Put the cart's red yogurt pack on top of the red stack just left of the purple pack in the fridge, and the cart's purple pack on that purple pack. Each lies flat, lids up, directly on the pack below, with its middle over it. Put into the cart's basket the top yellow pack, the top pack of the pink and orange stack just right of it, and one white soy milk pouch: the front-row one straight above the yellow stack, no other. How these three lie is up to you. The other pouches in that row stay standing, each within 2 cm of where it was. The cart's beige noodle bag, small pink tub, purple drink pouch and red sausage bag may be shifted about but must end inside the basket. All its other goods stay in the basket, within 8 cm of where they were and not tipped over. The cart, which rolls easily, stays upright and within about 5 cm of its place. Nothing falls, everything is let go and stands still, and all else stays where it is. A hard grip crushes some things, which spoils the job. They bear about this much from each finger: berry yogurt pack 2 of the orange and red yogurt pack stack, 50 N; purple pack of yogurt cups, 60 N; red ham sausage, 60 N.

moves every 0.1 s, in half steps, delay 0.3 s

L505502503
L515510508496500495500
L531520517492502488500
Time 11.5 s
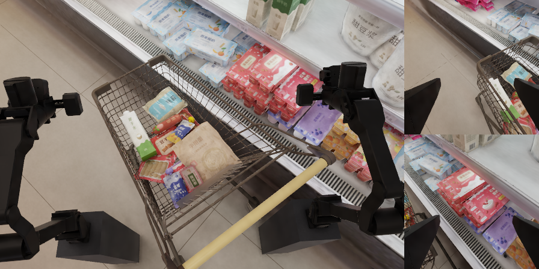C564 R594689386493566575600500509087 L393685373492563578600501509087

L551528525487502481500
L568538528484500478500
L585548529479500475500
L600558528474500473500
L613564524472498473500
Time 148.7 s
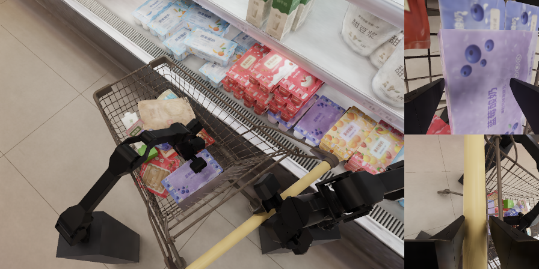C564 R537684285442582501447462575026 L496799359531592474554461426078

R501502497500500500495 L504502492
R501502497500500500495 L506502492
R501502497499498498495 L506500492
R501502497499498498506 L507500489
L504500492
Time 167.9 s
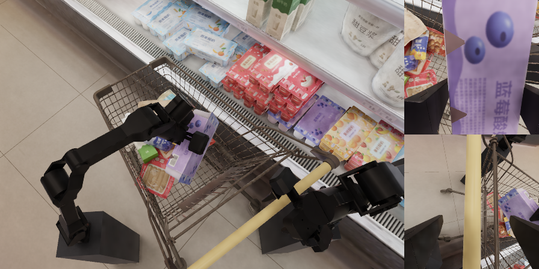C564 R544674285443582499445463575080 L495713351543588521582472450062

L550432543503466453490
L551418546501464445490
L549406545498466437490
L542394543496468432490
L535386537494470430490
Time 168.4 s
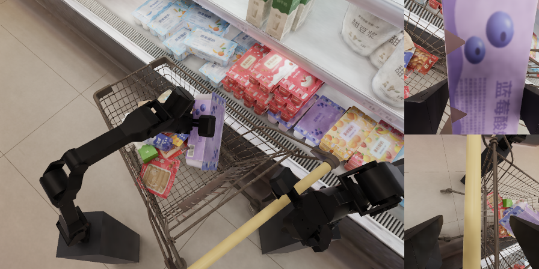C564 R544674285443582499445463575080 L505702360560572535580448469062

L527380531491476429490
L516376524491482429490
L509378516492486431490
L501390508494492437490
L494402502494496443490
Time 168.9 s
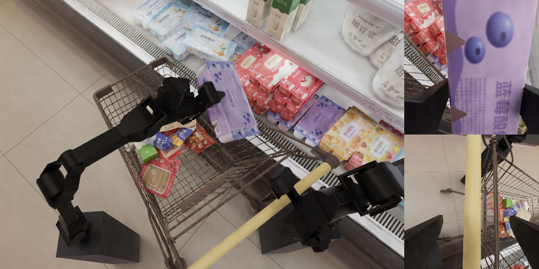C564 R544674285443582499445463575080 L515678370578534552544411490062

L491418499495498453490
L492438496495500466490
L494460496498502480490
L497480499499500490490
L498490501
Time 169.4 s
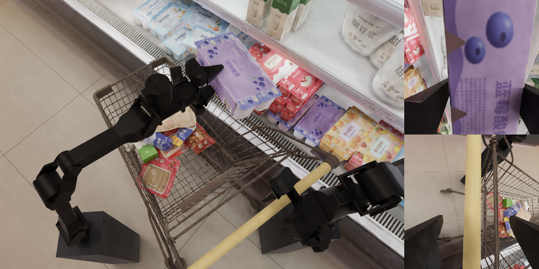C564 R544674285443582499445463575080 L516655373582498557499400498062

L497492499
L497492499
L499494498
L499492498
L497494499
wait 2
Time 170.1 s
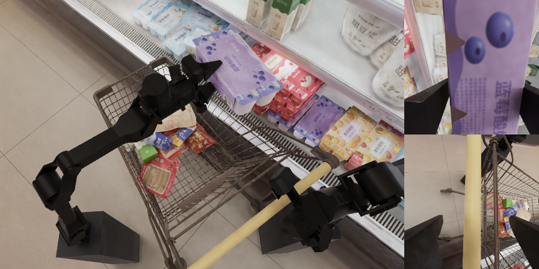C564 R544674285443582499445463575080 L516652373582494557493400499062

hold
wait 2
R500492506499502504500
R501468523496502520500
R504432543495502542500
R516400560501504561500
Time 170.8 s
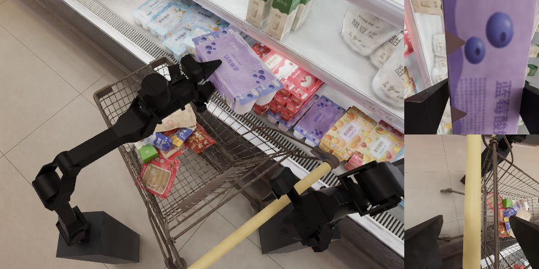C564 R544674285443582499445463575080 L516651372582493557493400499062

R535380567511506572500
R556374562523510575500
R570382546531512568500
R566406529533512554500
R549440513524510534500
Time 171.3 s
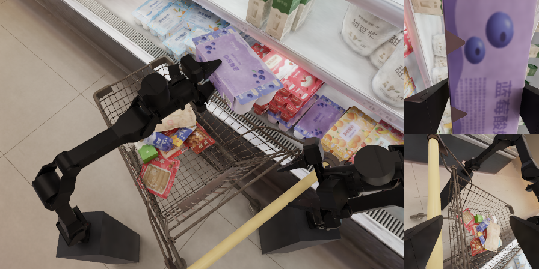C564 R549653298413549504470442575080 L516651372582493558493400499062

R518478504510504511500
R504496499
hold
hold
hold
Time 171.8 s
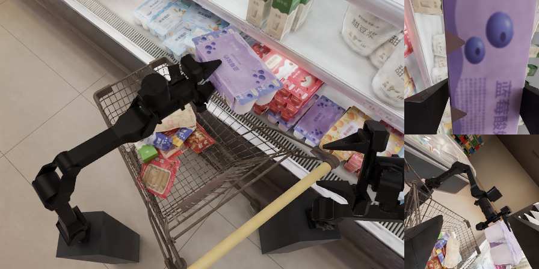C564 R561636303402515515498423564080 L516651372582493558493400499062

hold
R496502506504504501500
R480506528517512501500
R464512556532524500500
R459520585546534498500
R464528609554542493500
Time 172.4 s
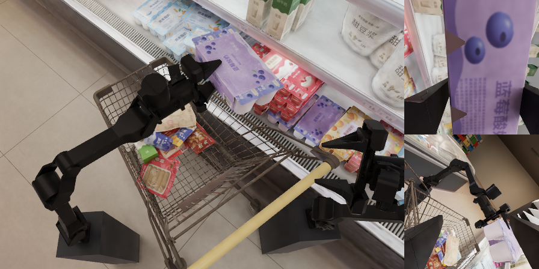C564 R560636304403515518500422562080 L516651372582493558493400499062

R478536619557544488500
R496542621556546484500
R513540609549542482500
R520534586539534483500
R518522553523522488500
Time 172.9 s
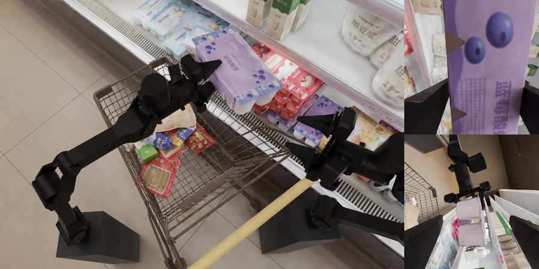C564 R552643328415506552508403523080 L516651372582493558493400499062

R507510521509508495500
hold
hold
hold
hold
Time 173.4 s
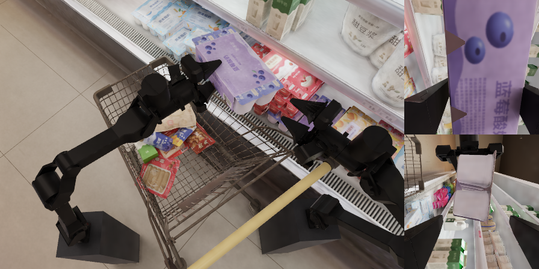C564 R554649344428501569499400501080 L516651372582493557493400499062

R494502508499500503506
R487506519497500505506
R485506524496500508500
R484506522496500508500
R484508522496500508500
R485506520496500508500
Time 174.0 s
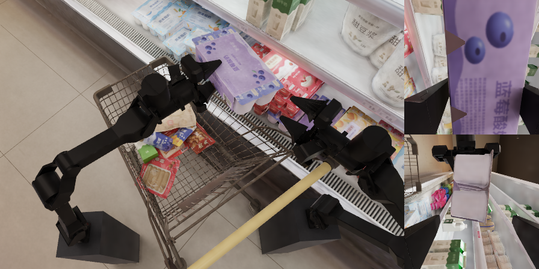C564 R553649345428498569503400500087 L516651372582493557493400499062

R489506516497500505500
R488502515
R489500512
R489498510
R489498510
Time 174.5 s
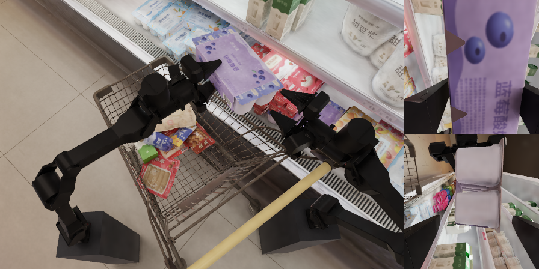C564 R549652351428498570507400504086 L516651372582493557493400499062

R490498509
R492498509
R492498507
R492498507
R494498506
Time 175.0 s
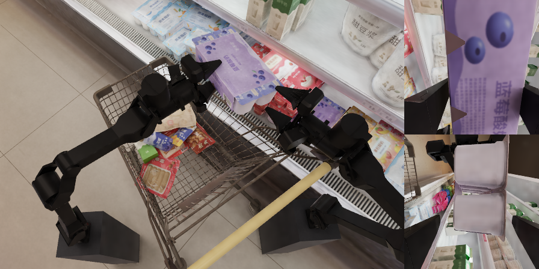C564 R546652353428498569507400504086 L516651372582493557493400499062

R494498506
R494498506
R494498506
R494498506
R494498506
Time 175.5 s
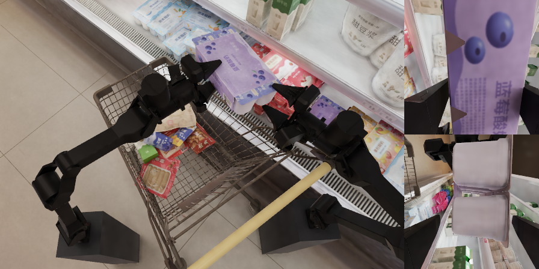C564 R544652355428498569507400504086 L516651372582493557493400499062

R494498506
R494498506
R494500506
R497498503499500503460
R499498503501500502460
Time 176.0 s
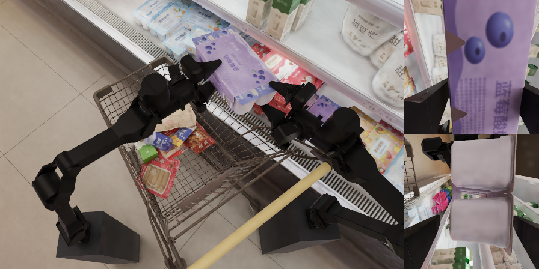C564 R542651357428498569507400504086 L516651372582493557493400499062

R500500500500500500460
R500500500500500500460 L502500499500500500460
R501498502500500500460 L501500502500500500460
R500498500500500500460 L500500500500500500460
hold
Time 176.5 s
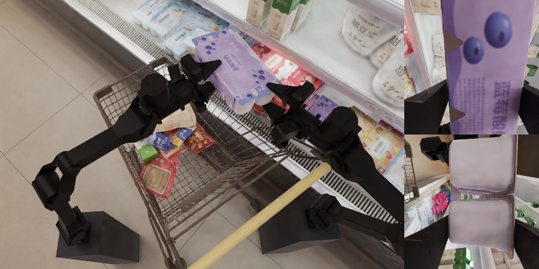C564 R542651357428498569508400505058 L516651372581493558492400499060

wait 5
L501508502499500503527
L503516503497500503527
L494514496499500503525
L486514490
R503492497 L483514487
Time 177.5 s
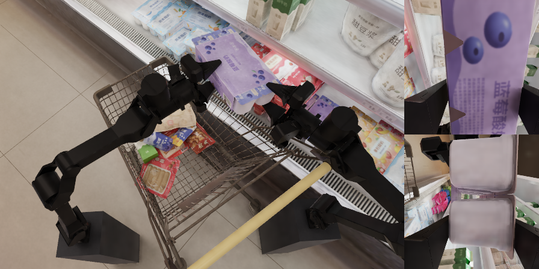C564 R542652357428499569507400505058 L515651373581493558492400499072

R504492499 L482512489
R502496499 L486514490
L489516493
L492518496
L492516496
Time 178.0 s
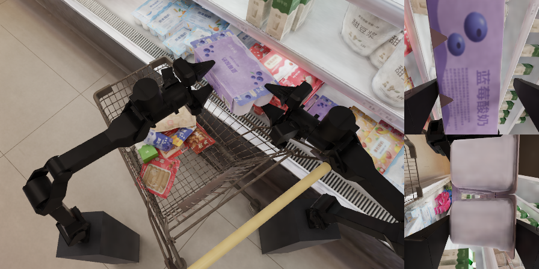C564 R541653357428500569506400507059 L511650369581491558491400498086

L492516496
L492518496
L495518497
L496518499
L497518499
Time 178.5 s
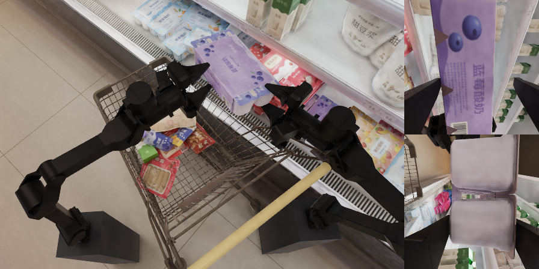C564 R541653358428500569506400507059 L508650367581491558490400497087

L495518497
L496518499
L497518499
L496518499
L497520499
